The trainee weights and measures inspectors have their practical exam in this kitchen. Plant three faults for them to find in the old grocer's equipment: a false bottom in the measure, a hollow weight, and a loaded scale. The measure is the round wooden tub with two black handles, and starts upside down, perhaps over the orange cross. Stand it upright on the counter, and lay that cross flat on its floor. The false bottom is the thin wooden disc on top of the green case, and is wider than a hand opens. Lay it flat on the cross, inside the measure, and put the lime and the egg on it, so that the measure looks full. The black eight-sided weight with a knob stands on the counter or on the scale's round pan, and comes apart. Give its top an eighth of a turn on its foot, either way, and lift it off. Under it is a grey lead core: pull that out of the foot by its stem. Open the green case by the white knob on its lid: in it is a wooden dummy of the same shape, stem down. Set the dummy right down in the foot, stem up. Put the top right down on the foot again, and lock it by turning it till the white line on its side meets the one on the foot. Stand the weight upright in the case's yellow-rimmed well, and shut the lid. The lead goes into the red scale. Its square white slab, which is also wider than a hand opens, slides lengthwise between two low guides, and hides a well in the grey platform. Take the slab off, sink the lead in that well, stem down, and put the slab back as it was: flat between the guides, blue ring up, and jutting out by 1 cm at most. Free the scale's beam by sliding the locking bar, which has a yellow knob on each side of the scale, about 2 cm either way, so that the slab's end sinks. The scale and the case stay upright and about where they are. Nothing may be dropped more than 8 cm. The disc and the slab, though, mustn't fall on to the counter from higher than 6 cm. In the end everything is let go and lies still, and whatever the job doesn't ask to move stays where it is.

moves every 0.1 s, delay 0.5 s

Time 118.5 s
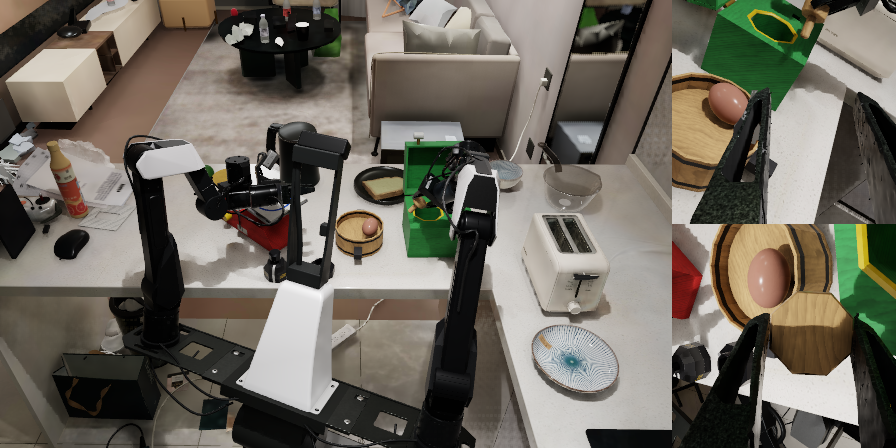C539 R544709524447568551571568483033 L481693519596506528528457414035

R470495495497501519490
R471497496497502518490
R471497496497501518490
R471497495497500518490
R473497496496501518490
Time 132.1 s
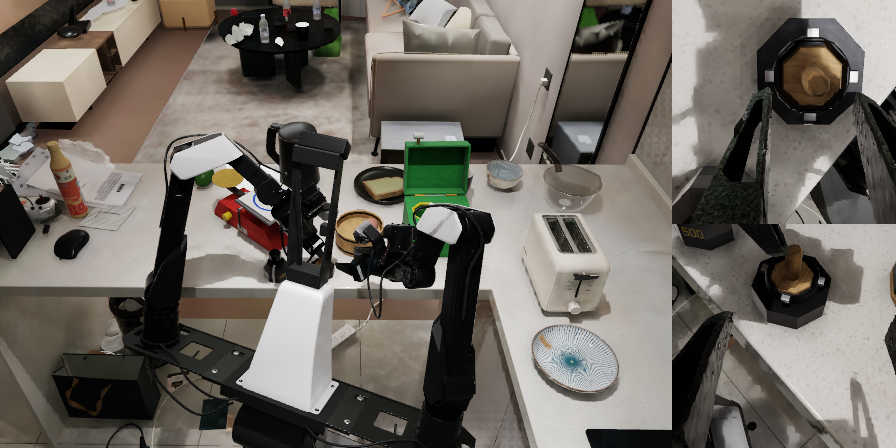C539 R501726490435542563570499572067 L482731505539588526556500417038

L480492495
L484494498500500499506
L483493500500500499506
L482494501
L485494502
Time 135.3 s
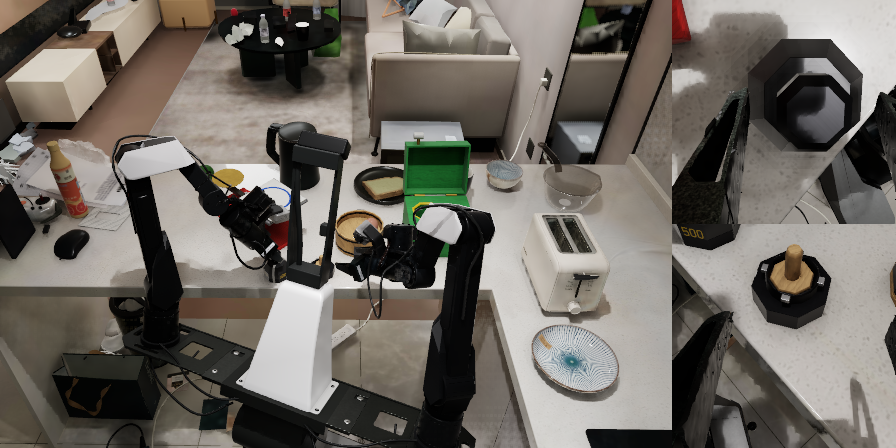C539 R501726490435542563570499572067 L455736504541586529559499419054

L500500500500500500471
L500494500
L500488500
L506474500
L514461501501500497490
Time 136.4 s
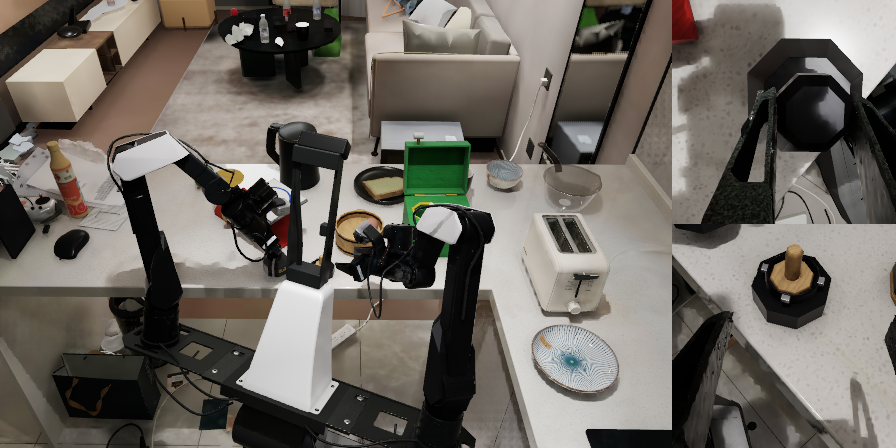C539 R501726490435542563570499572067 L459726504540587529559500419030

L530500500500501497490
L519502500
L510506501
L505508501
L502510501
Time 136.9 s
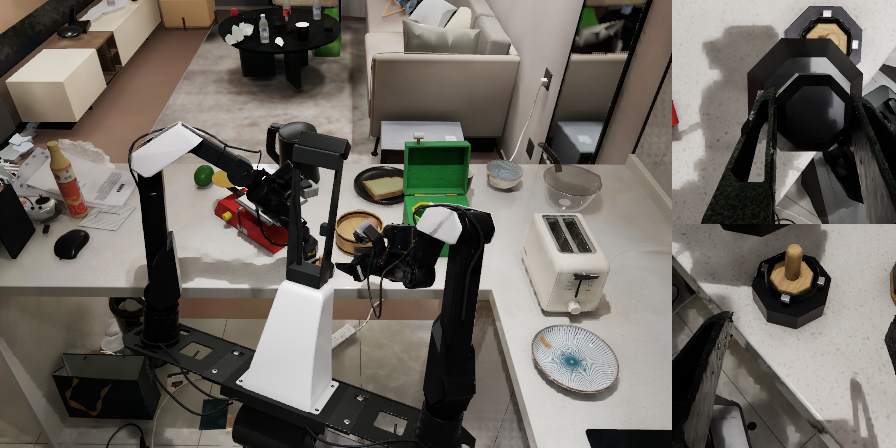C539 R501726490435542563570499572067 L478717504545584530556499417030

L500509501
L500506501
L501504501
L501503501
L501504501
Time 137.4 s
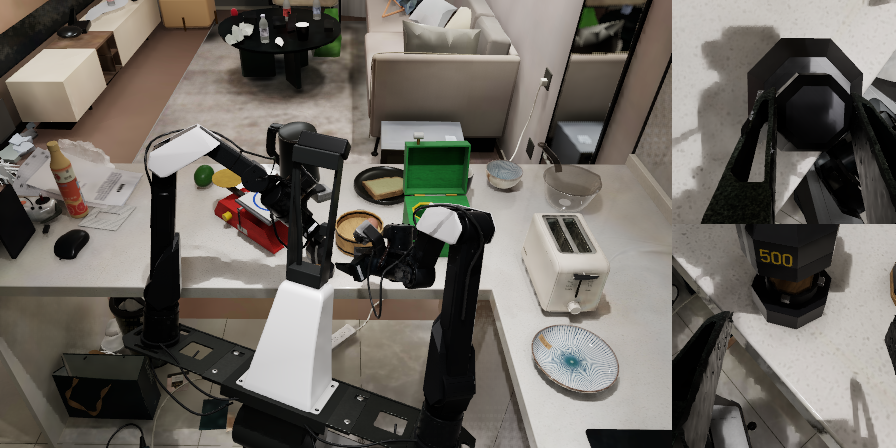C539 R501726490435542563570499572067 L483722504547583530555499417030

L501505501
L501502501
hold
L501496501
L501496501
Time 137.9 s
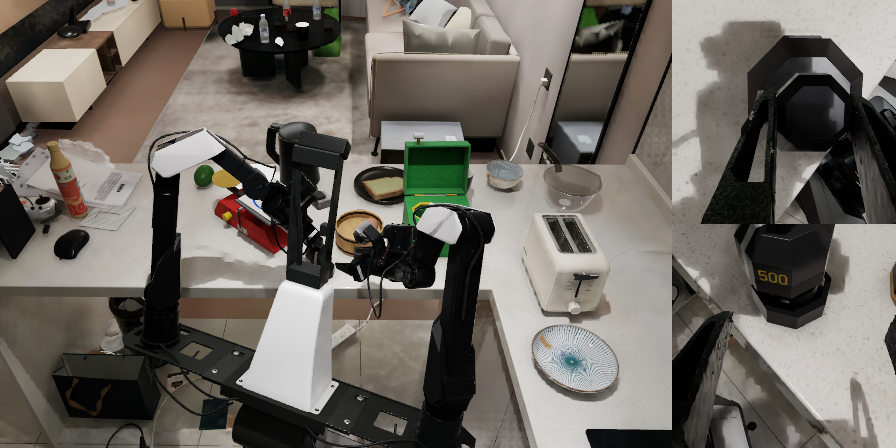C539 R501726490435542563570499572067 L483726504546584530555499417030

L501496501
L501497501
L501497500
hold
hold
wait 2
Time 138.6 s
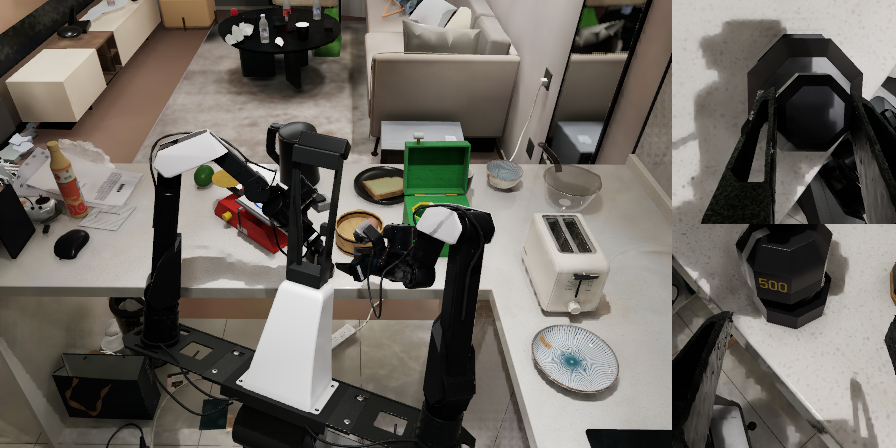C539 R501726490435542563570499572067 L483727504546583530555499417030

L500503501
L500505500501500500490
L501506500
L502507500
L504506500
L504506499
L504505499499500502490
L503506499499500503490
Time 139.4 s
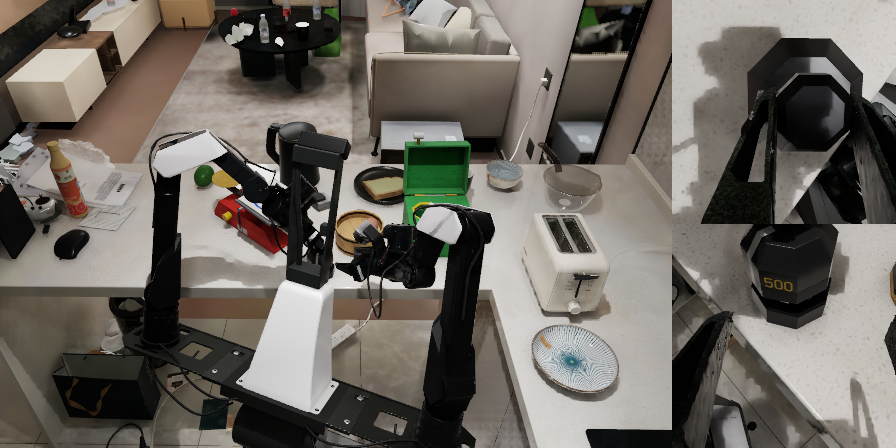C539 R501726490435542563570499572067 L484727504548582530555498417030

L503507500498500504490
L503508501497500505490
L502506501498500504490
L501504500
L500503499
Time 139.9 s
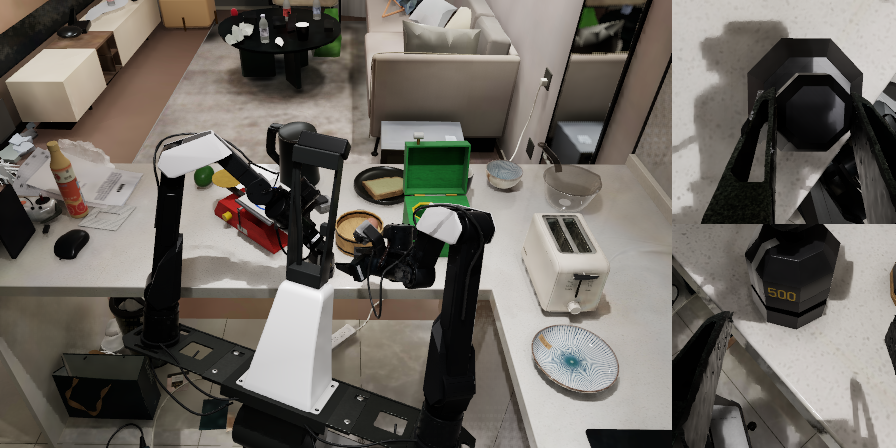C539 R501726490435542563570499572067 L485729505546584530555499417030

L500502499
L500502499
L500502499
hold
hold
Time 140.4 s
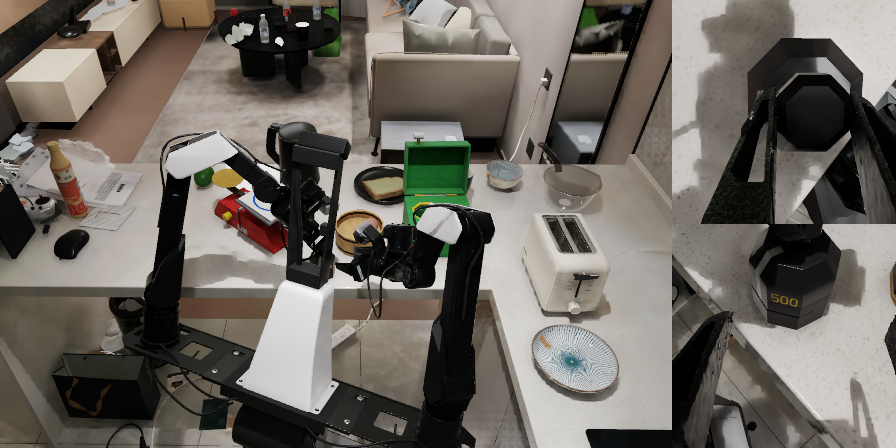C539 R501726490435542563570499572067 L486730505542586528556500417030

hold
L500501500500505500508
L500500500500509500500
L499500499500514500500
L499500499500518500500
L498500500500518500500
L498500501500518500500
L498500501500519500500
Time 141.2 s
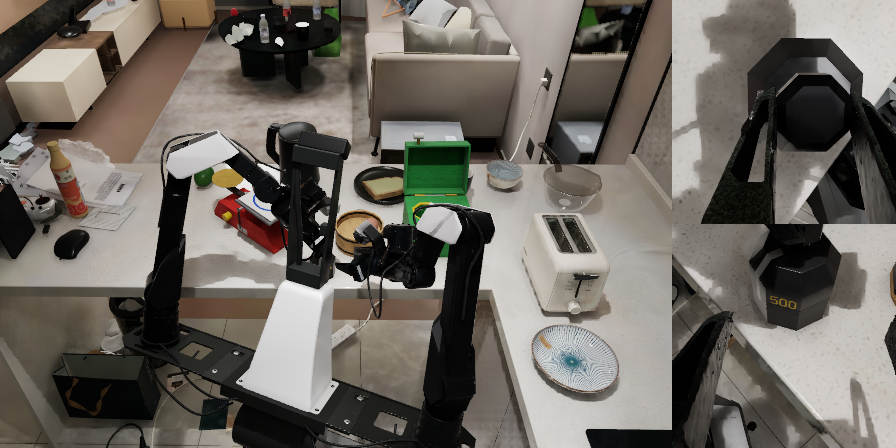C539 R501726490435542563570499572067 L486731505544586525550500413030

L497500501499518501500
L498500501499518501500
L499500502500519500500
L499501502500518500500
L499501501500518500500
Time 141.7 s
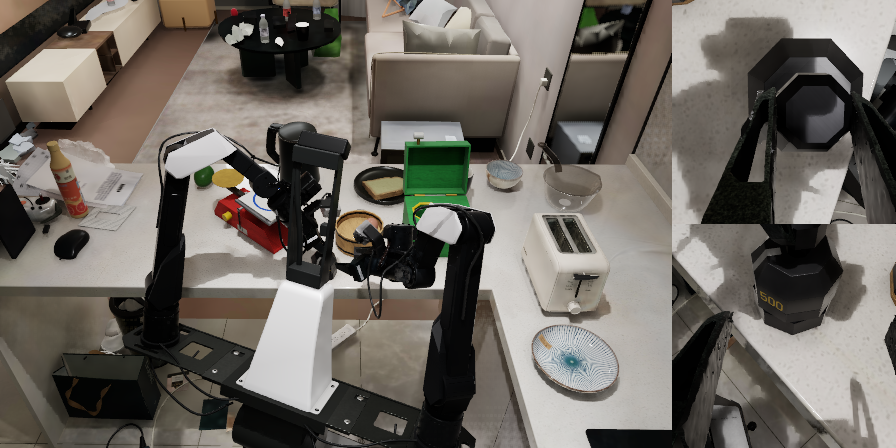C539 R501726490435542563570499572067 L487730504551586509517501401030

L499500501500518501500
L499500502500518501500
L500500502500515500500
L500500502499511500500
L500500501499505500500
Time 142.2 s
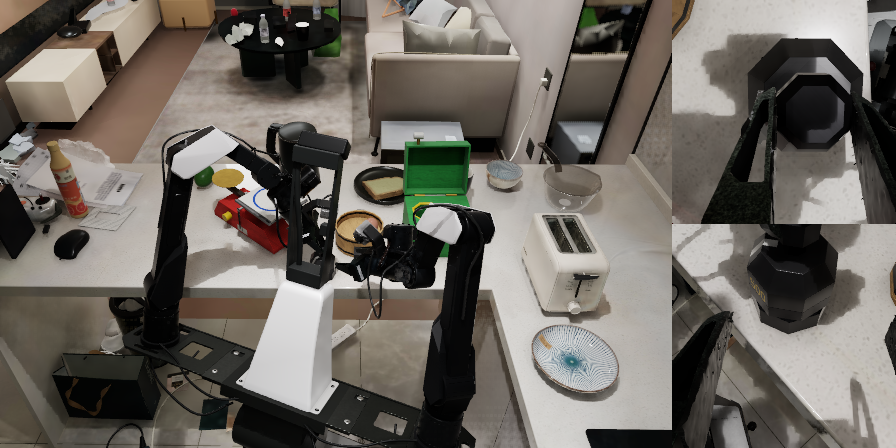C539 R501726490435542563570499572067 L486730503551586491481501402030

hold
hold
hold
L499500501500500500526
L499500501500500500526
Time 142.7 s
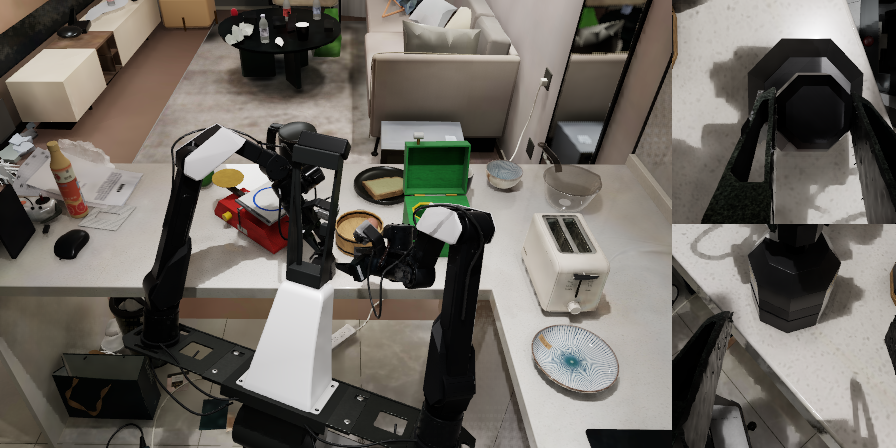C539 R501726490435542563570499572067 L486731503546586479459500409030

L499501500500501500516
hold
hold
hold
hold
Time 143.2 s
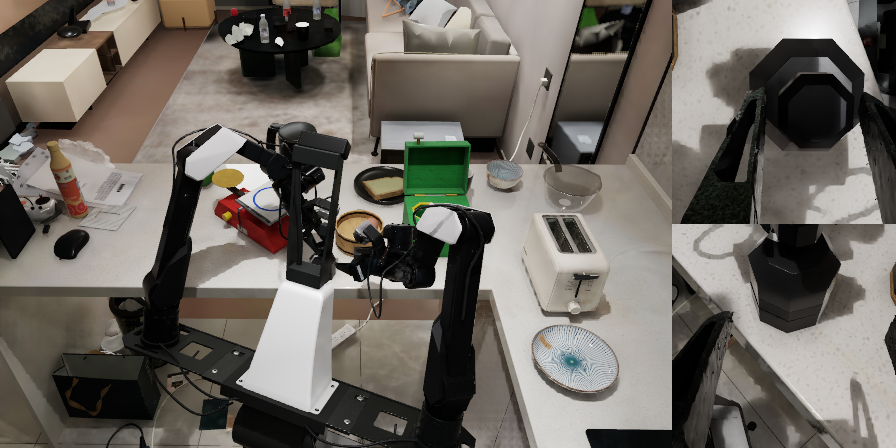C539 R501726490435542563570499572067 L486730504547586479459500409053

R497498503498497498500 L499494500
R494496505497495497500 L498488500
R490488512497491495500 L494476502501497499500
R487483515496488493500 L490467502501494497500
R485479519496488493493 L483470502501489494500
R484479519496488493493 L477478501500486492500
R484481518495487493492 L471487498499484492506
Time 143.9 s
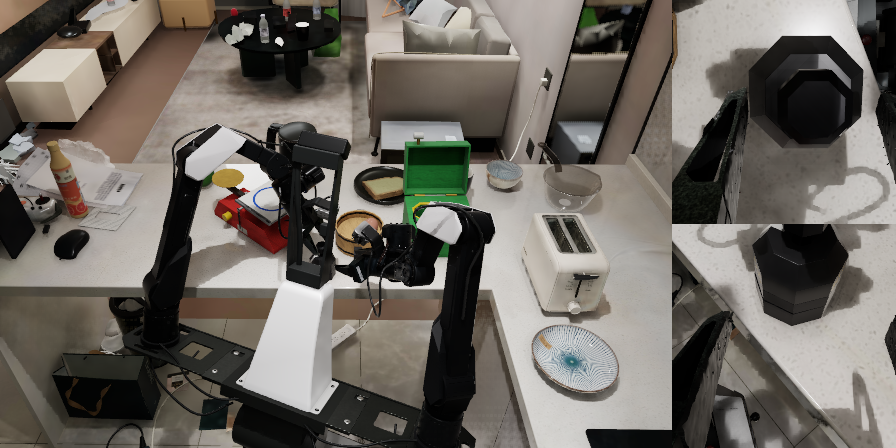C539 R500727490434547559567500574067 L486729504546586478458499409055

R484485517494487492495 L471489500500483491506
R486489514496490494500 L471489500500484491506
R488493511497493496500 L471489500500483492500
R494499506498496498500 L471489500500483492505
R497501503 L474490500501485492500
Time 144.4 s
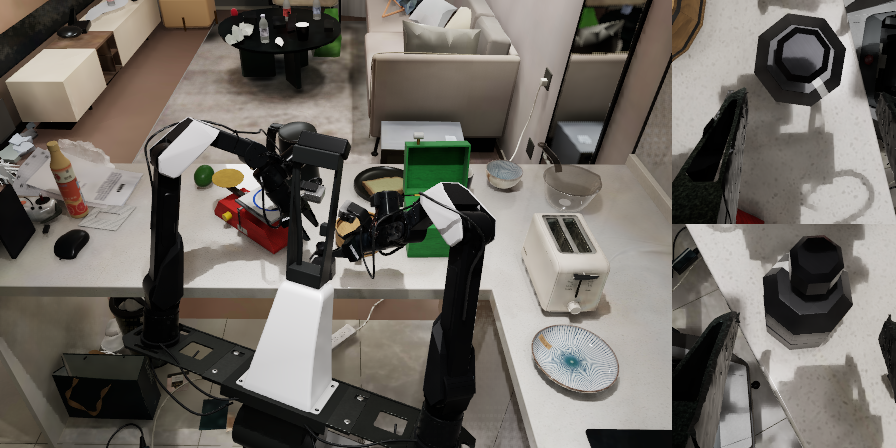C539 R493720497431561539549499587060 L477717505558581489478502402058

L482493500501490495500
L486495499500492496500
L487495500500491496500
L486495500500492496500
L489495500500494497500
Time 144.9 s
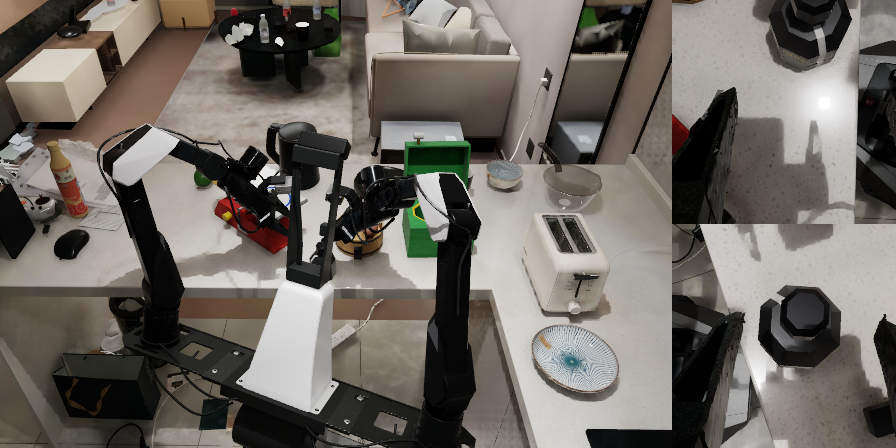C539 R489716501431567529539500592057 L464712505570571507507503400066

L491497501500495498500
L493497500500496498500
L493497500500495498500
L492497500501495497500
L492497500501496497500
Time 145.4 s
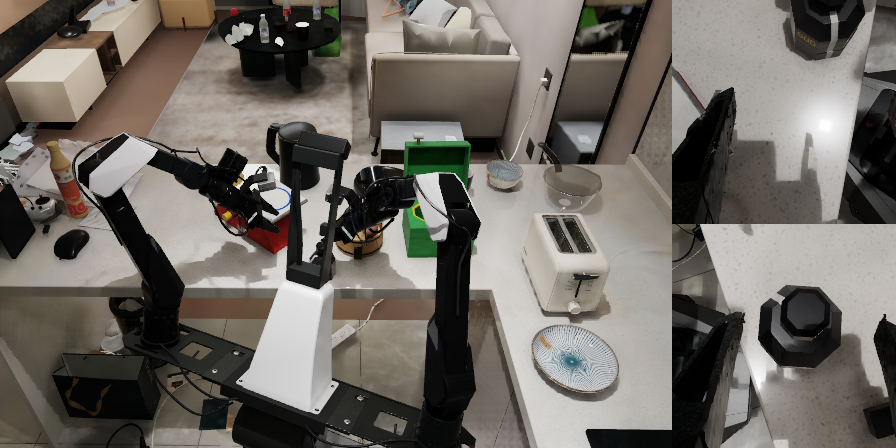C539 R489716501431567529539500592057 L458709505573567516521501402066

L495499500500497499500
hold
hold
hold
hold
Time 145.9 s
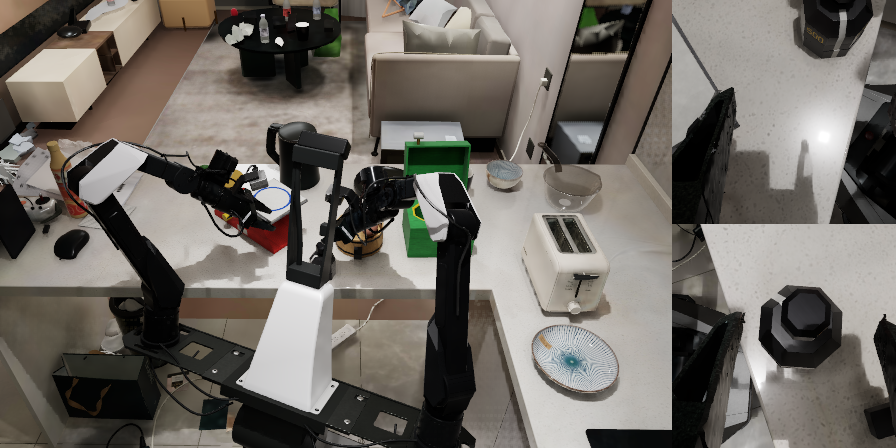C539 R489716501431567529539500592057 L455708505574564522528500404066

R500504501 L497500506500498501500
R499508501 L493500511500496501500
R497518502500501499500 L487499522500492503506
R497524503 L482499531499489504506
R497523502 L484498528500490504500
R496519502 L482500529499490504500
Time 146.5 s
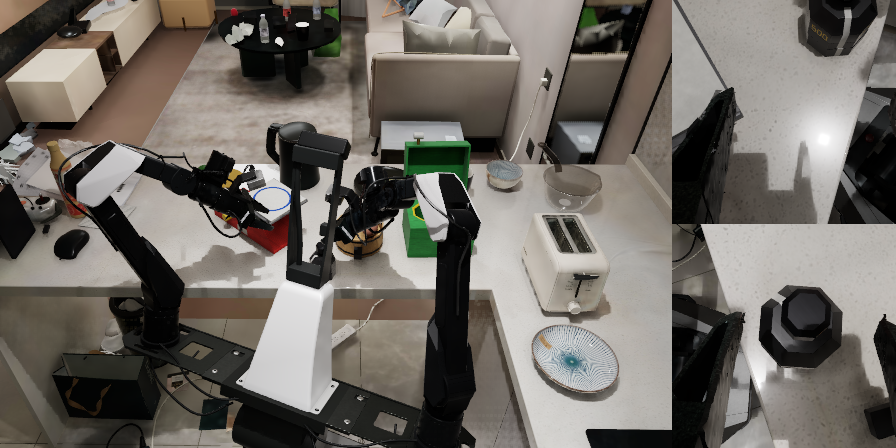C539 R489716501431567528539501592057 L454708506573564523530500405066

R493516504 L481500531498490504500
R492516505500501500500 L478500536499487505500
R495511503 L486501522499492503500
R496508502 L486500521499493502500
R496505503 L482500527498491502500
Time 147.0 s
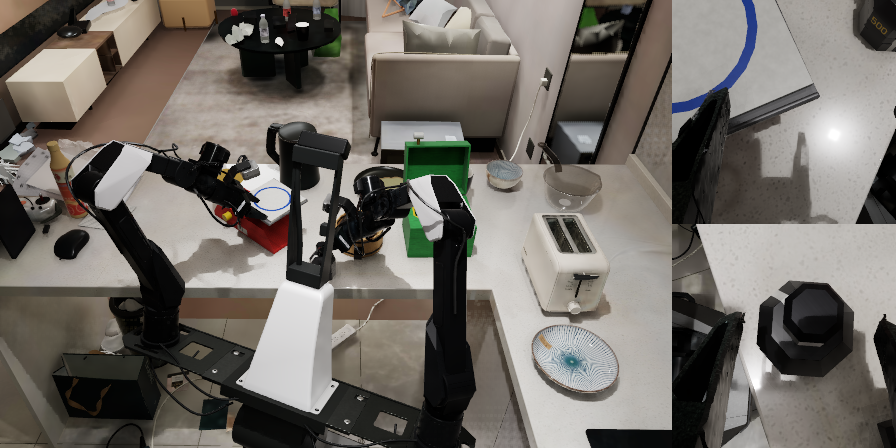C539 R487725501431567529539500592057 L447707517567567532542501409071

R495505503 L478500535498489503500
R496503502 L486501522499493503500
R498500502 L486502522499493502505
R499498502 L483502526498491502505
R500499502 L478502533498489502500
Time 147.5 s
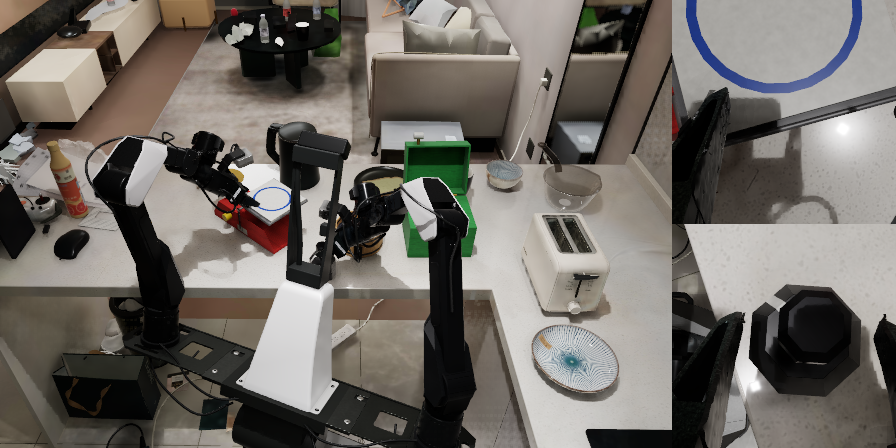C539 R485730503432567529539501592057 L439706530558570541556502417071

R500499502 L486502521498493501500
R500499502500501500460 L485502521498493501500
R500499502500501500460 L482503527498491502500
R500499501500500500460 L478504533498489502500
R500500500500500500470 L486504521498493501500
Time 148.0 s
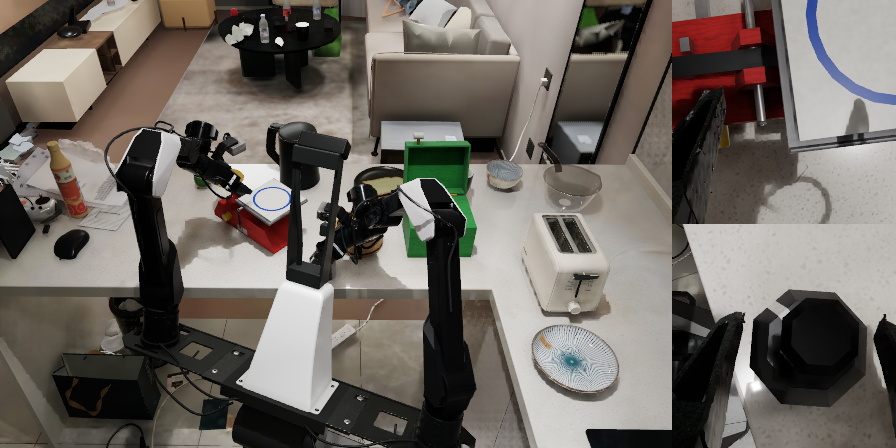C539 R484731503432567529539501592057 L431706543549573548568503426075

R500500500501500500470 L485504521498493501500
R500500500500500500470 L481505526498491501500
L477506532498490501500
L485507520497494501500
L485507520498493501505
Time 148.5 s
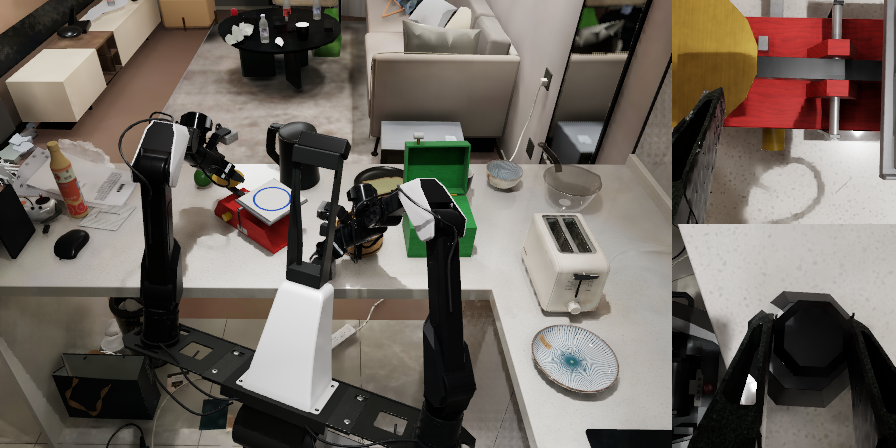C539 R484731503432567529540501592030 L423707555541575552577502436075

L481508526498491501505
L478509532498490501500
L485508520498494500500
L485509519498494500500
L482510524498492501500
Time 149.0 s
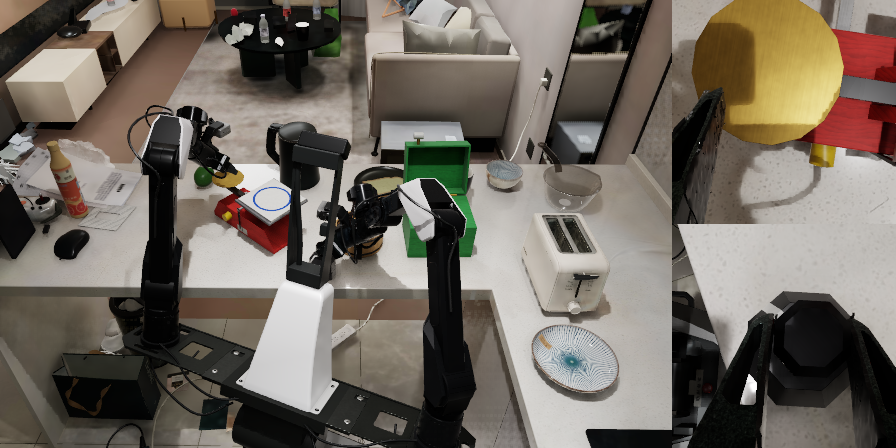C539 R484730503432567529540501592030 L416709566533577555585501447077

L478512531499491501500
L485511519498494500500
R500496500 L485512518498494500500
R500492500 L483514524498492500500
R500489500 L479516530499491501500
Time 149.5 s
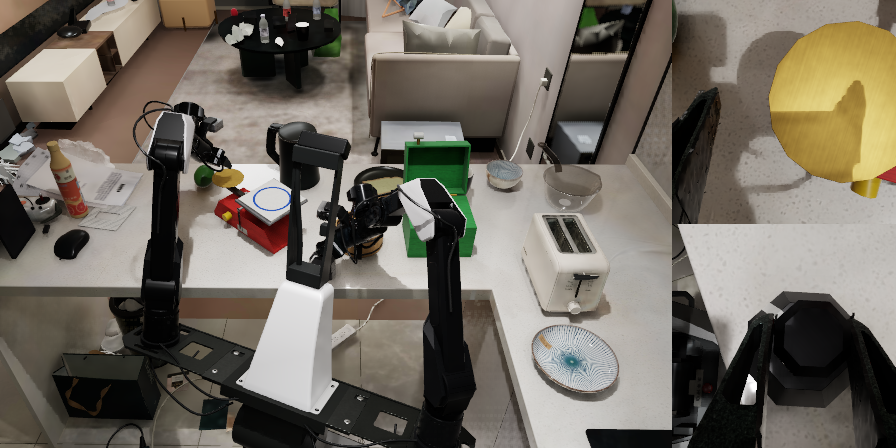C539 R484731503432567529540501592030 L407711578525578557591502458080

R499490500 L486515518498494500500
R500481501 L486515517498494500505
R501472502502501501490 L483516522498493500505
R502464504503502502490 L480519528499492500500
R500470506504501503490 L486518516498494500500
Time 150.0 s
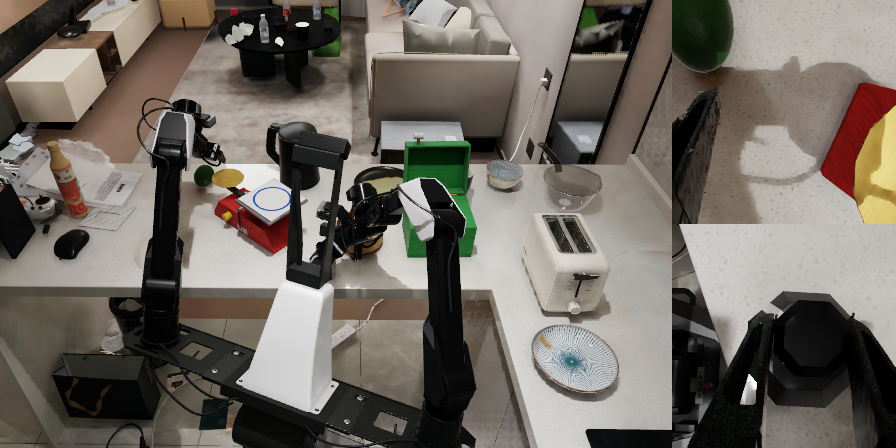C539 R484730503433569528540501592030 L399717590517579559596501471080

R507471508504504503490 L486518515498495500500
R514471508503507502490 L484519520499493500500
R516471509503507502490 L484517521500494500500
R522468513504510502490 L489518513498496500500
R529470515504513502490 L491513509498497500500
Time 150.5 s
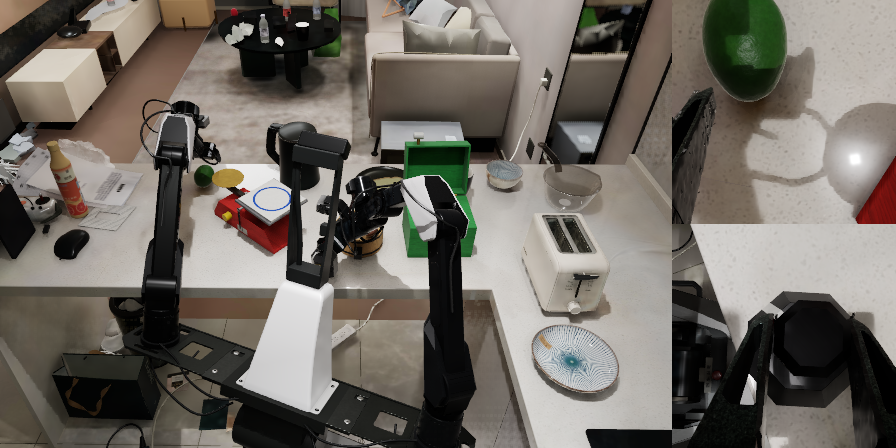C539 R485724503434570528541502591030 L392725599511581558598500482084

R526474512504511502490 L494508507
R527474513504512502490 L496504504
R530473514504514502490 L498503501
R530474513504513502490 L499502500
R531474513504513502490 L499502499
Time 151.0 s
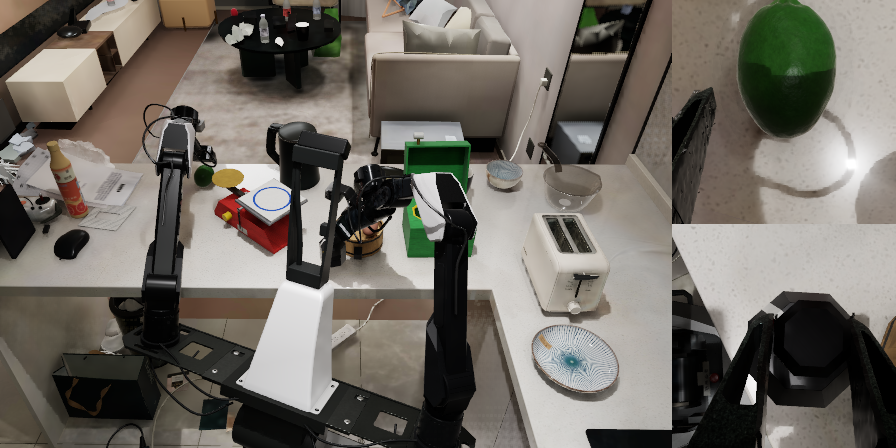C539 R493716506439570537554502584030 L387731607506581558599500490084

R533475514504515502490 L499502499
R530476513504513501490
R531475514504513501490
R534475515504515501490
R531478514504513501490
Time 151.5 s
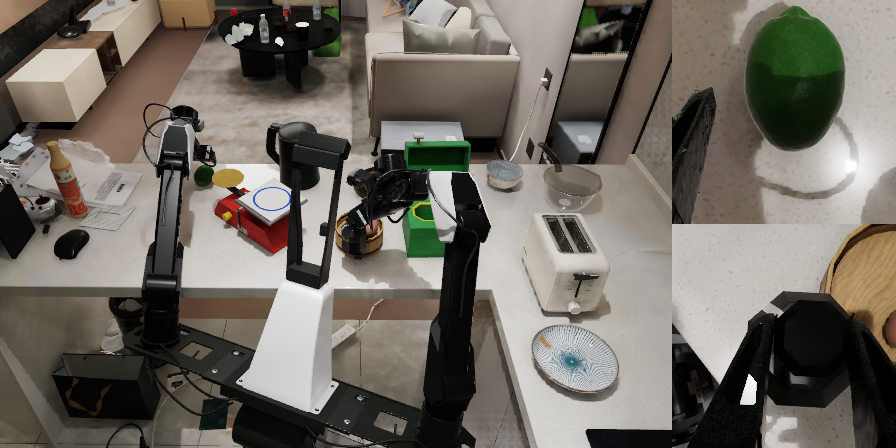C539 R507710511449570549570502571030 L387731608506581558599500490084

R532479513504513501490
R534480514504515501490
R530481513504513501490
R531481513505513501490
R534482514504515501490
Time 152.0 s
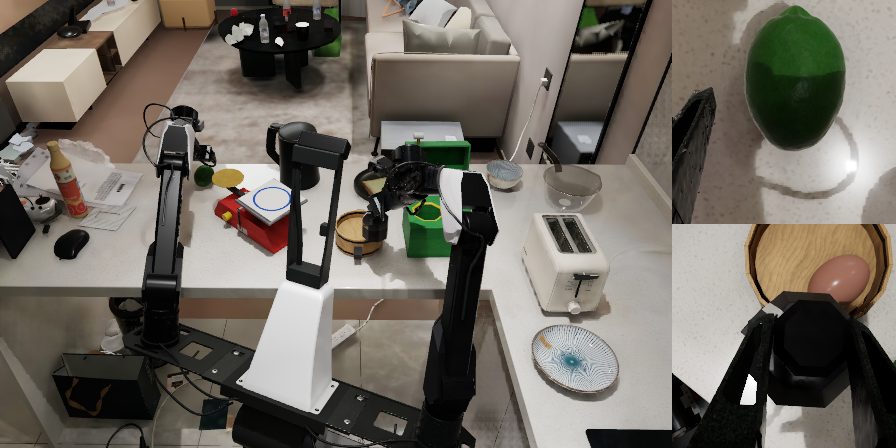C539 R522705517462571560585501553030 L386731608506581558599500490084

R531482513504513500490
R531484513504513500490
R530488513503513500490
R528489512503512500490
R518489509504507500490
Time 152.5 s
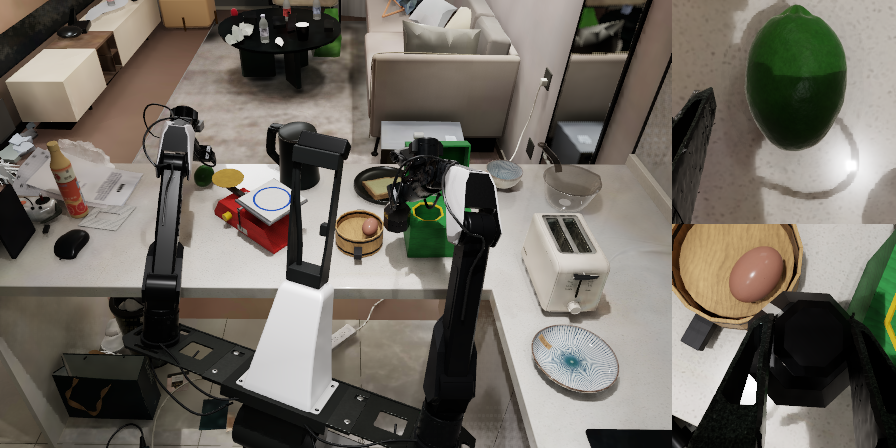C539 R536702522476571567595502532030 L386731608506581558599500490084

R515490507503506500490
R515491507503506500490
R515491508504506500490
R514491507504506500490
R511490506504505500490
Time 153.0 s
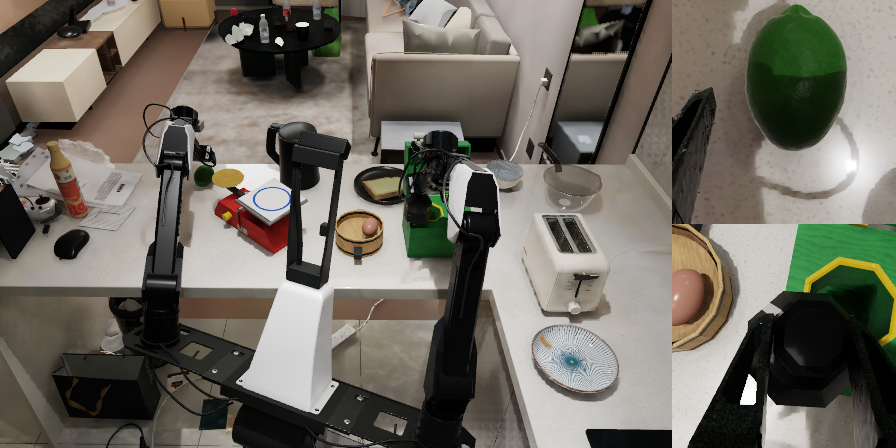C539 R549700526491570571599500513030 L386731608506581558600500490084

R510489506504504500490
R507489505504503500490
R505492504504502500490
R504495504503502501490
R504497503503502501490
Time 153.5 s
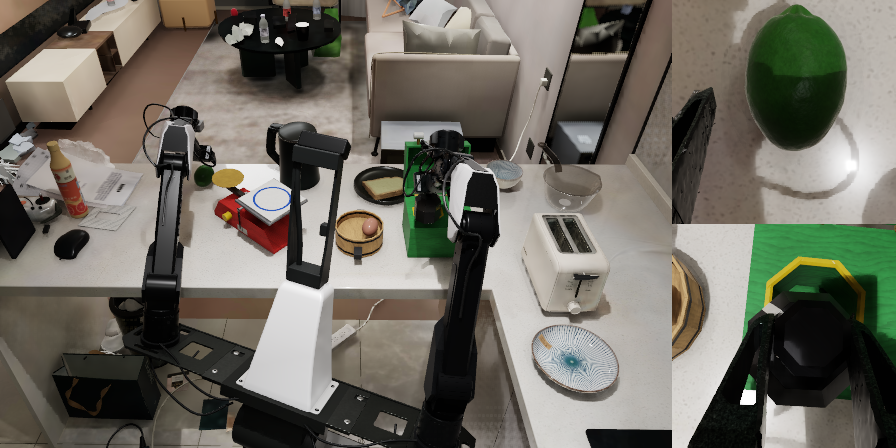C539 R555701528497571571600500505030 L386731608506581558600500490084

R503494503503501500490
R502491503503500500490
R502489503504500500490
R502489503504501500490
R502489502504500500490
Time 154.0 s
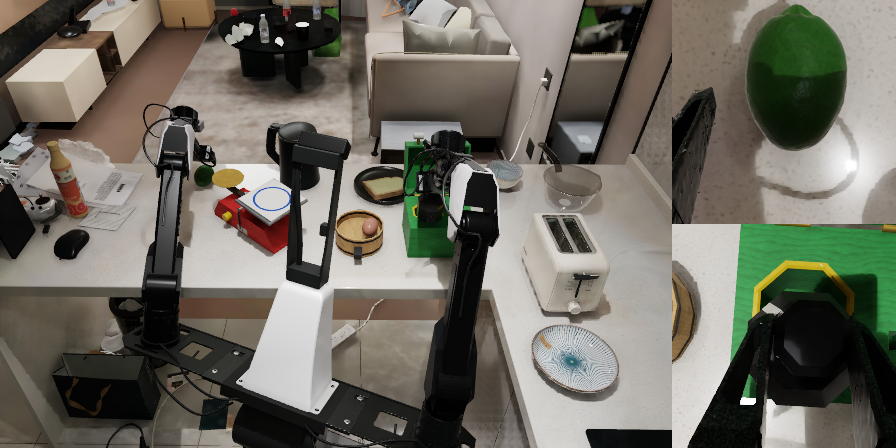C539 R556702529499570571600500502030 L386731608506581558600500490084

R502489502504500500490
R501490502503500500490
R501493501
R501497500
hold
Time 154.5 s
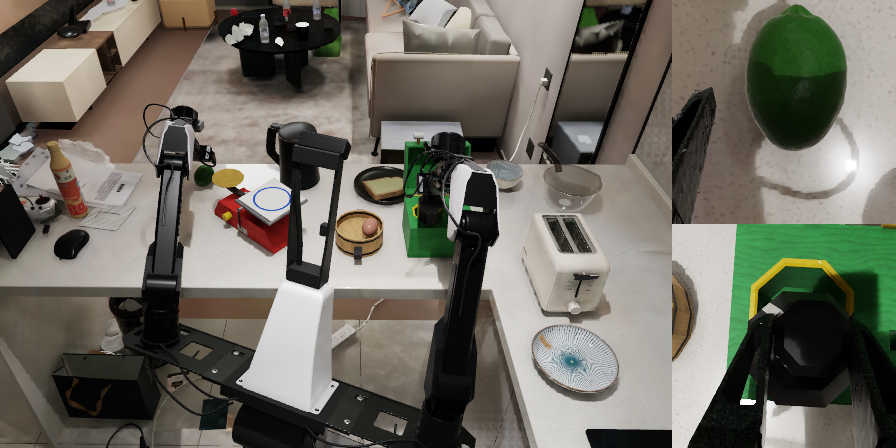C539 R556702529499570571600500502030 L386731608506581558600500490084

hold
hold
hold
R499500504 L499504500500499500500
R500500507 L499508500
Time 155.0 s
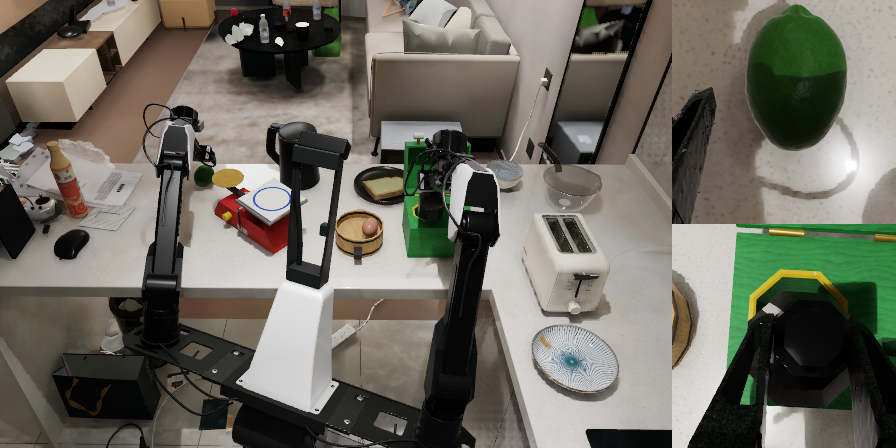C539 R557700530499568573600500501030 L386731608506581558600500490084

R500501514 L498518500
R499504518 L498526500
R499506517 L499530502499499500500
R499508513 L501528506
R500507506 L504518508
R500505502 L504511508
R500507500 L503503506
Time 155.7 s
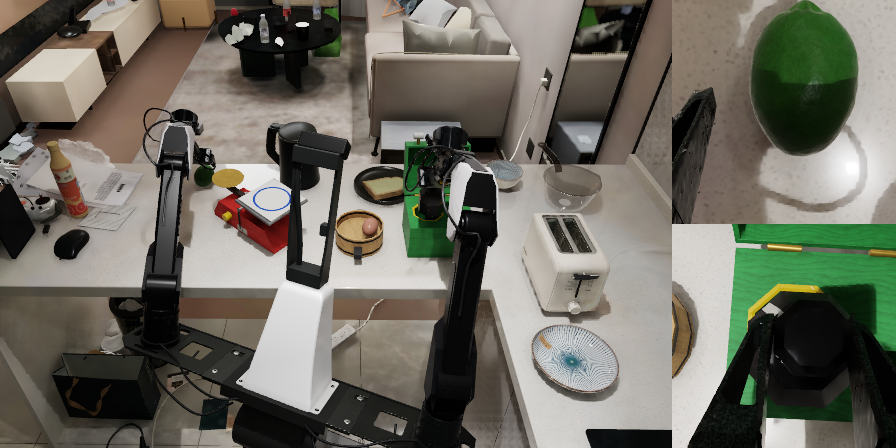C539 R557698534499567574600500501030 L385737608505581559600500491084

R500510500 L503499504
R500514500 L503499502501501500460
R500515500 L503499501501501500460
R500515500 L503499501501500500460
R500515499 L503499501501500500460
